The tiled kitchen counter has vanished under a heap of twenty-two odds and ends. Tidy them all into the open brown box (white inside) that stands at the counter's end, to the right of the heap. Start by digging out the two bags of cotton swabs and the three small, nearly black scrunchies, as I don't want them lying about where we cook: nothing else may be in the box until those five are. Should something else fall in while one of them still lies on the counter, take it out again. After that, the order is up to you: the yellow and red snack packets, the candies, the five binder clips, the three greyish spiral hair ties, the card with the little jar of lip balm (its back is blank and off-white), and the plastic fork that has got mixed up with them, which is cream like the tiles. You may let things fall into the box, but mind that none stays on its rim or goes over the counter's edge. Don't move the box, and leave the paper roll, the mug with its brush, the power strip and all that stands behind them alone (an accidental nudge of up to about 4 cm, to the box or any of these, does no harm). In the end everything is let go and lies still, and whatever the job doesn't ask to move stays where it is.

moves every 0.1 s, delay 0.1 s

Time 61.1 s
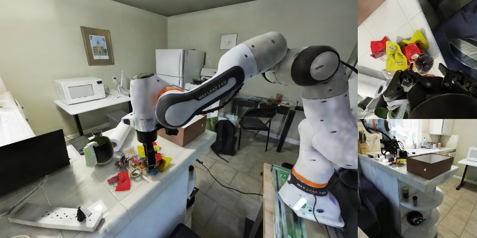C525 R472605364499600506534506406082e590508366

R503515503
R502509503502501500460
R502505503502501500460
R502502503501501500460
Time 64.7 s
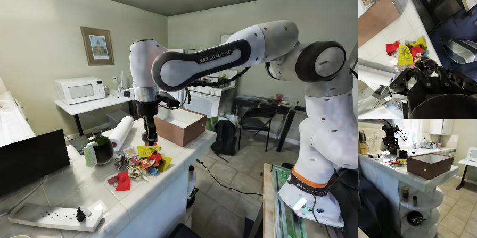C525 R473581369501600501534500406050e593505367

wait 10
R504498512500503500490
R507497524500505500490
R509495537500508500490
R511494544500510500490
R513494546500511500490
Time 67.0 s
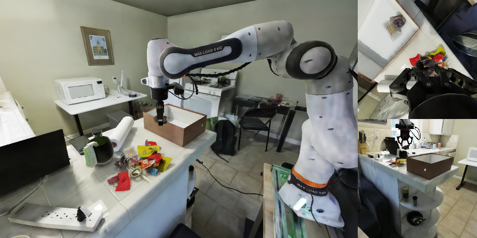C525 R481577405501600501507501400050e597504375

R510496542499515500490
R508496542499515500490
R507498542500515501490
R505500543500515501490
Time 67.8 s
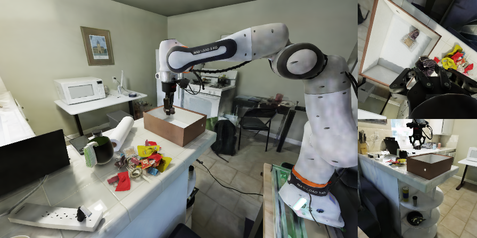C525 R490575432502600500481501402050e599504382

R499512545499513501490
R498512540499511501525
R497511536500510500525
R494506523500507500525
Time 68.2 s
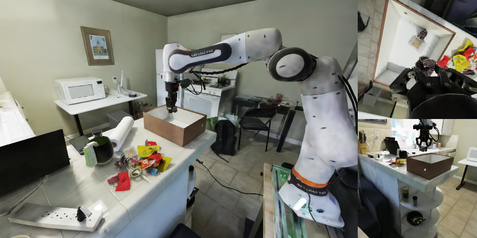C525 R493578445502600500471500404054e597507386

R492502512500505500517
R485501496500505501508
R479501486499507501500
R471502475499510502500
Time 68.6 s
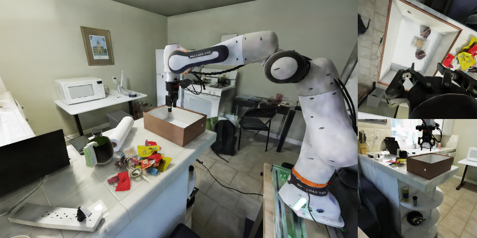C525 R493578450501600500467500405075e596509388

R466504468499511502500
R463505465499513502500
R462506465499514502500
R462507466499515502513
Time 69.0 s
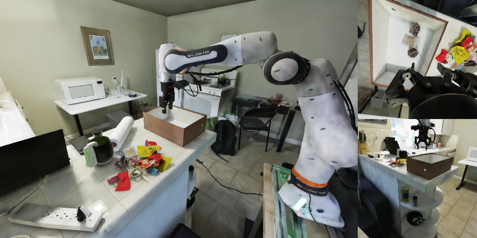C525 R485578440499600498458498409075e593510386

R462508467499516502513
R462510467499516503510
R461511467500516503500
R461512468500517503500
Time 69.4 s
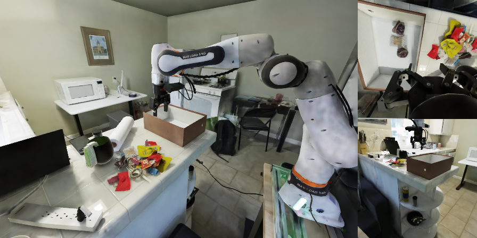C525 R476579429498600497446497416088e589513383

R459513468500517504500
R458515469500517505500
R458516470501517505500
R458518470501517505500
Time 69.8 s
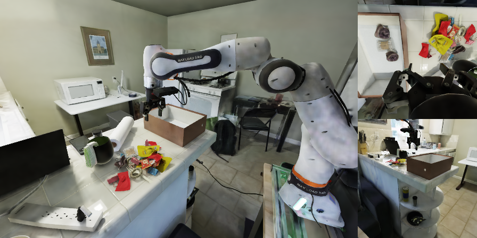C525 R469581419496600497436495424088e585515381

R458519470501517505500
R458520470501516505500
R459520472502515505500
R467516481502512504500
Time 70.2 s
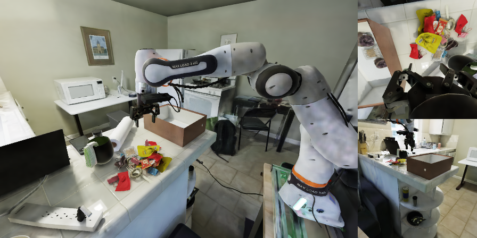C525 R459586408493600498424493435088e580520378

R470514484502510504500
R472512487502509504500
R473511487502508504500
R475511488502508504500
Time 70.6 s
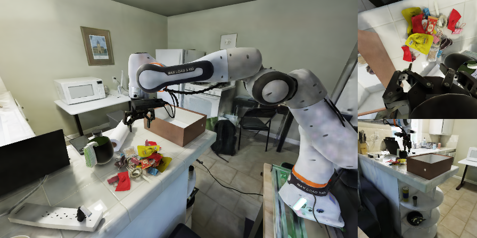C525 R454589402491600498419492442088e577524375

R479510492502506503500
R480509494502505503500
R481508495502504503500
R482508494502504503500
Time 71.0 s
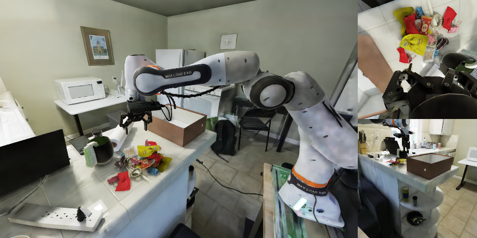C525 R450591399490599499417491445088e575527374

R483508493502504503500
R483509492502504502500
R483509493502505502500
R485508495502504502500
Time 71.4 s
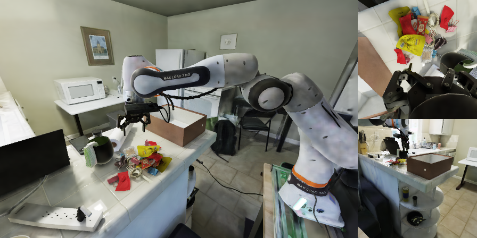C525 R448592397489599499416490447088e573529374

R488507497502503502500
R490506498502502502500
R491505499502502502500
R491504499502502502500
